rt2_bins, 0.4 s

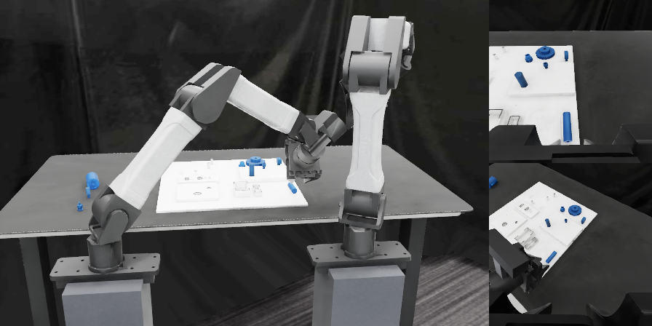R 299 -330 207, 56 44 -70, 62 -79 0, 49. L 327 -194 49, 86 -1 -51, -1 -100 0, 33. Camera -843 66 496, 94 -9 -32, -10 -100 0

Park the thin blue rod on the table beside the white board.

0 128 128 128 128 128 128 87 128 128 128 128 128 129 142
